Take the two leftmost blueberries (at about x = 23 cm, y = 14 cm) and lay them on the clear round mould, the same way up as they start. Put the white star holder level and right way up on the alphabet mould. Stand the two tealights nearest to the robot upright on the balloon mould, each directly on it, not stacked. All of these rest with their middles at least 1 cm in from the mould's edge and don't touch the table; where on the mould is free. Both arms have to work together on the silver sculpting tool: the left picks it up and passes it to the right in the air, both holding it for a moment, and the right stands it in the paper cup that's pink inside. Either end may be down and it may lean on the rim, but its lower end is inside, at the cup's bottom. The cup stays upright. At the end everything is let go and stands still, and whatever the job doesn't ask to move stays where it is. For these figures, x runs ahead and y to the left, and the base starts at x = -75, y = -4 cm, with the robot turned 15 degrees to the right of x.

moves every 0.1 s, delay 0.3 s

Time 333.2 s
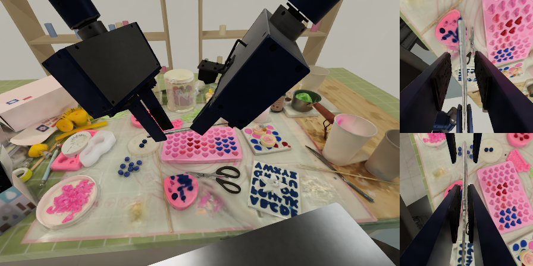C542 R496547312450585513524500597007e605490310 L479555317541591490525500597025e401507277 E484542

L495489501
L495488501
L495488501e505506505
L494488501e505507506
L495488501
L495488502
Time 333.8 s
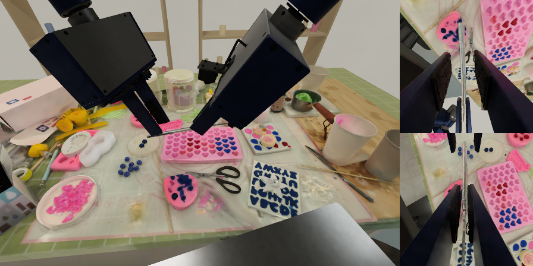C542 R496547312450585513524500597007e605490310 L478550318541591490524500597025e402506277 E484542

L495489501
L498495500
hold
hold
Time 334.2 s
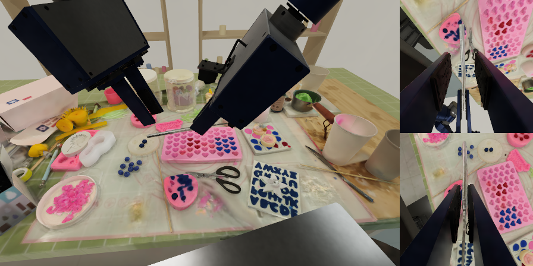C542 R496547312450585513524500597007e605490310 L475545319541591490524500597025e404507278 E484542

hold
R503501504e501500500
R511501515502501497494e503500498
R523501528505502492494e504498495
R536501539506502489494e507497492
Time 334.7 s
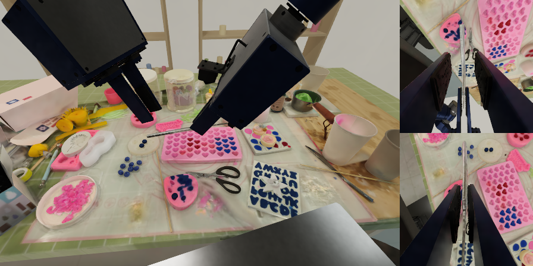C542 R496547313450586513524500597007e605490310 L475545319541591490524500597025e404507278 E484542

R549500546506503486494e510497490
R563498549506504483494e511497488
R574494545504504482494e513497486
R585491540501504481494e514497485
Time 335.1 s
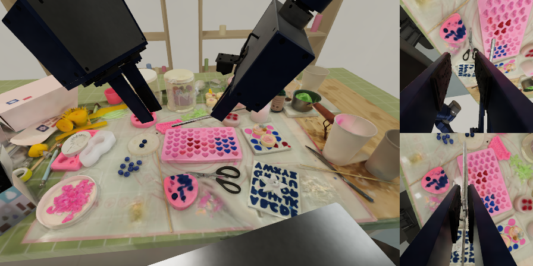C542 R508548326462590520526489596007e607490307 L475545319541591490524500597025e404507278 E484542

R590489530498504481494e514497484
R593486517495504482494e513497484
R592483505492504484494e514498483
R586483494489503487494e513499485
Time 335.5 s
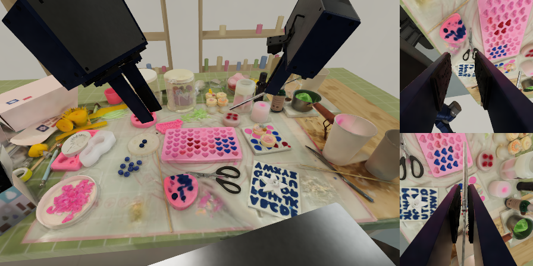C542 R541545345490596526525478594007e613488302 L475545319541591490524500597025e404507278 E484542

R579482486488503490494e512499485
R568483479488503493494e511500486
R555485476489502495494e510500488
R543487478491502497494e508500489
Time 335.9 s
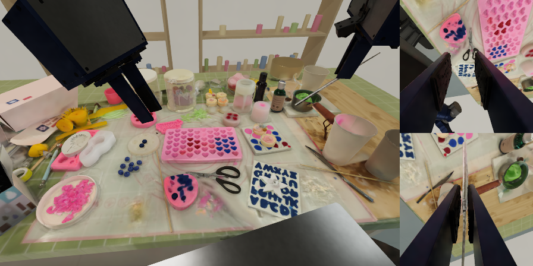C542 R580538346513598513524485596007e619487295 L475545319541591490524500597025e404507278 E484542

R529491482493501499494e506501492
R517495489496501500494e504501496
R506498496e501500499
hold
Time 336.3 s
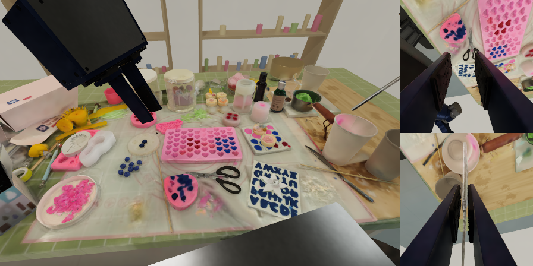C542 R602531337520598497526498596007e623487290 L475545319541591490524500597025e404507278 E484542

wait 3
R499506500
R499512500
R499514500
R499513499
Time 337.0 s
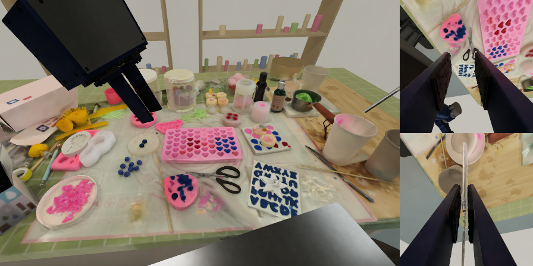C542 R605531335520598495527500596007e624488289 L475545319541591490524500597025e404507278 E484542

R499513499
R500514500
R500514500
R499513499
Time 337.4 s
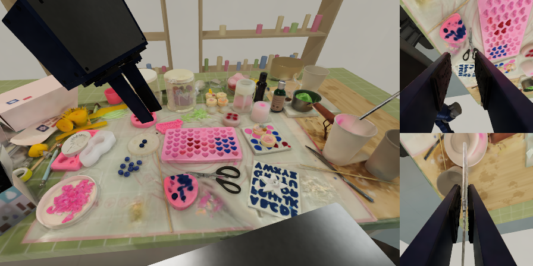C542 R604536335520598495527500596007e627489289 L475545319541591490524500597025e404507278 E484542

R499514499
R499514500
R499510500
R499510499
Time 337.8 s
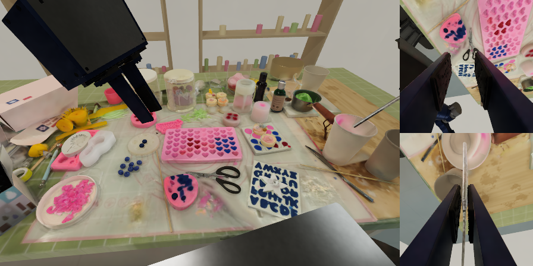C542 R604542335520598495527500596007e629491288 L475545319541591490524500597025e404507278 E484542

R500513499
R500514500
R499514500
R499513499
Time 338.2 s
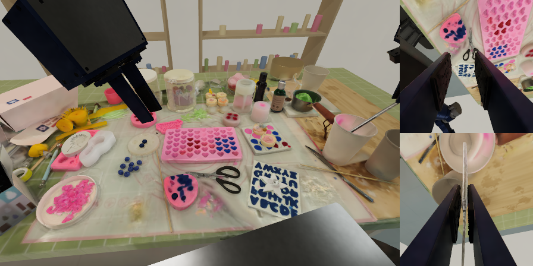C542 R604547335520598495527500596007e632492288 L475545319541591490524500597025e404507278 E484542

R499510499
R499510500
R499513500
R499514499
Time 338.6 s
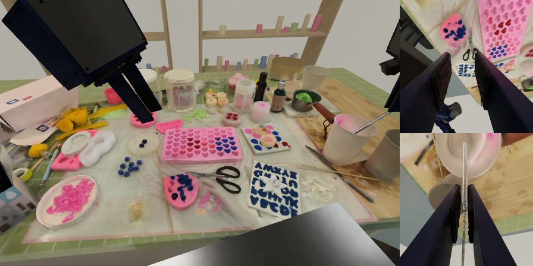C542 R603553334520598495527500596007e634494288 L475545319541591490524500597025e404507278 E484542

R500511499
R500511500
R499513500
R499508500
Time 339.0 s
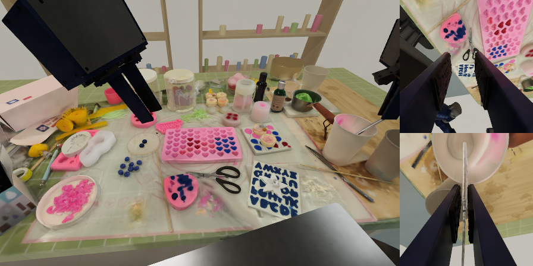C542 R603558334519598495527500596007e635495289 L475545319541591490524500597025e404507278 E484542

R500505500
R500506500
R500504499500500500524
R500501500500500500524
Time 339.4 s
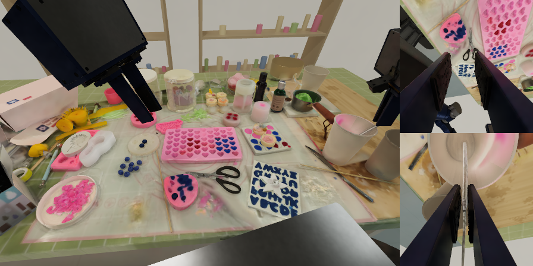C542 R603562334519598495527500596007e636496289 L475545319541591490524500597025e404507278 E484542

R500500500500500500510
hold
hold
hold
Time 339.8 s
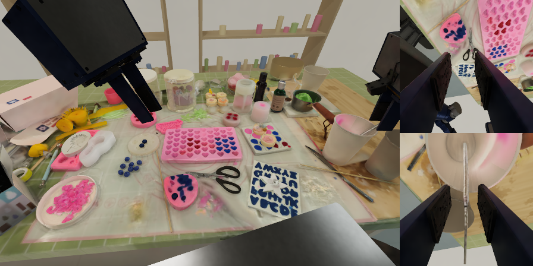C542 R603563334519598495527500596029e636497289 L475545319541591490524500597025e404507278 E484542

R498494501
R497488501
R497486501
R497487501
R496487501
R497491500
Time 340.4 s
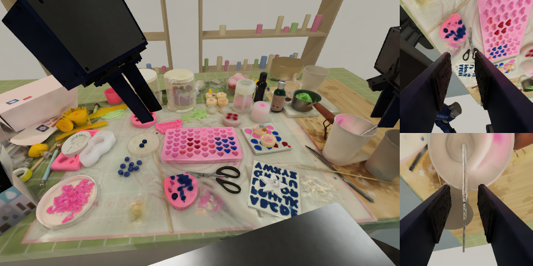C542 R602560334519598495527500596029e635496289 L475545319541591490524500597025e404507278 E484542

R497492501
R496489502
R495488501
R494487501
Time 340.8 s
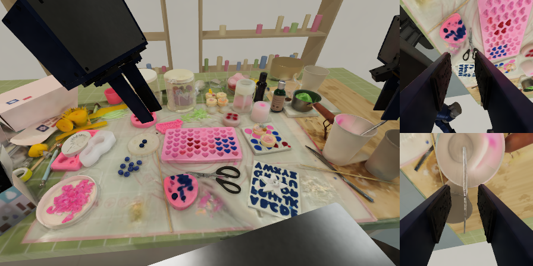C542 R601555335519598495527500596029e633494289 L475545319541591490524500597025e404507278 E484542

R494487502
R495487502
R495487501
R495490501
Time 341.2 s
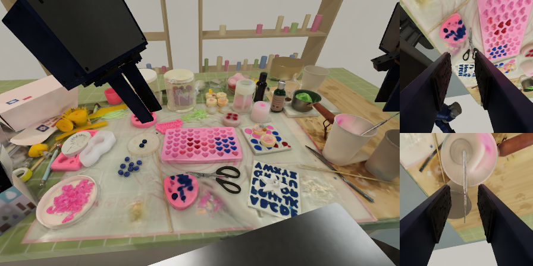C542 R599550335519598495528500596029e630492290 L475545319541591490524500597025e404507278 E484542

R498495500
R500499500
hold
hold
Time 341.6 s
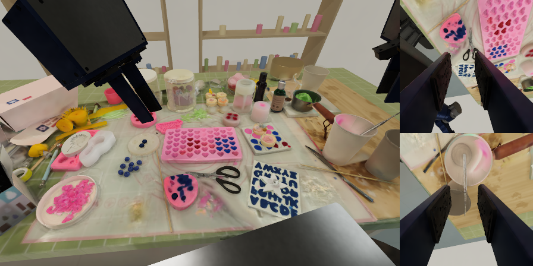C542 R597545336519598495528500596029e627490291 L475545319541591490524500597025e404507278 E484542

hold
hold
hold
hold
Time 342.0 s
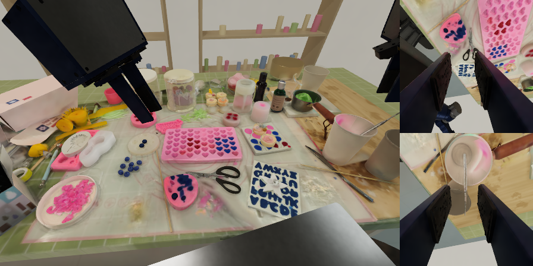C542 R597545336519598495527500596029e627490291 L475545319541591490524500597025e404507278 E484542

hold
hold
hold
hold
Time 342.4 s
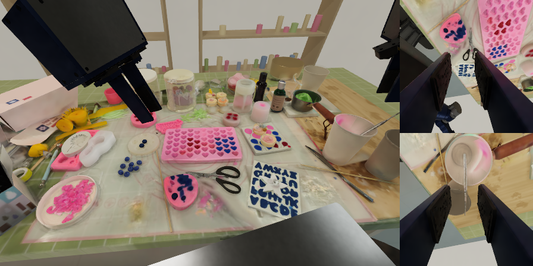C542 R597545336519598495527500596029e627490291 L475545319541591490524500597025e404507278 E484542

hold
hold
hold
hold
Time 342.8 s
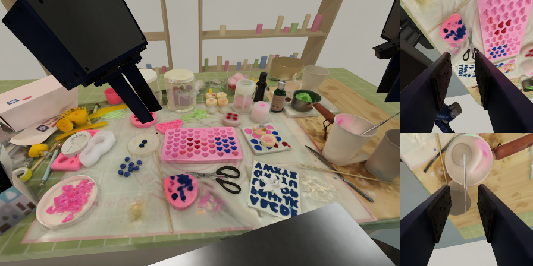C542 R597545336519598495527500596029e627490291 L475545319541591490524500597025e404507278 E484542

done
